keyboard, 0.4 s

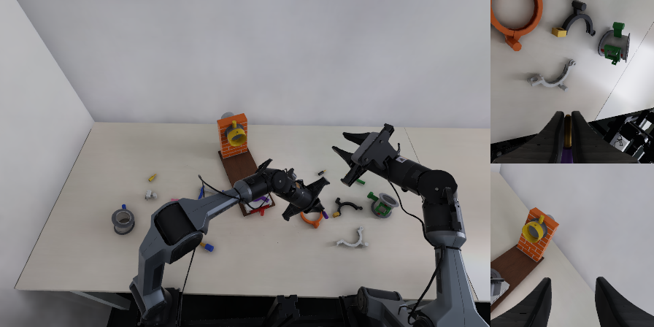R 236 525 422, -55 34 77, 63 -44 64, 35. L 215 747 360, 69 72 0, 66 -63 41, 5. Camera 929, 0 82 57, 100 0 0

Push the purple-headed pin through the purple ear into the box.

R> x1 L> a2 r59 w43 k2 q10 l12 x5
